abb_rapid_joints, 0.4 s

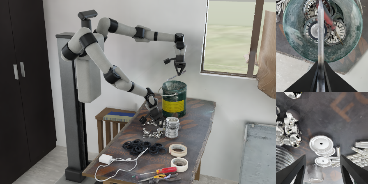R joints -40 1 -78 -57 -113 -36 -19, 430 85 41, 29 23 -93, -64 77 -1, 51. L joints -57 45 -35 -51 -43 -79 -68, 483 365 309, 0 -1 -100, -37 93 -1, 9. Camera 908 -1658 924, -32 88 -34, 94 34 0
T_ROB_R: MoveAbsJ [-40.0,0.7,-77.8,-57.1,-113.0,-35.6,-19.5], vmax, fine, tool0;
T_ROB_R: g_MoveTo 51.4;
T_ROB_L: MoveAbsJ [-57.5,45.3,-34.9,-51.3,-43.1,-78.8,-68.2], vmax, fine, tool0;
T_ROB_L: g_MoveTo 9.1;

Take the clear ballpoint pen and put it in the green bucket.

T_ROB_R: MoveAbsJ [-39.7,0.3,-78.0,-56.1,-113.2,-35.0,-18.8], vmax, fine, tool0;
T_ROB_R: g_MoveTo 53.1;
T_ROB_L: MoveAbsJ [-55.4,45.1,-33.0,-52.2,-45.6,-78.5,-67.3], vmax, fine, tool0;
T_ROB_L: g_MoveTo 0.0;
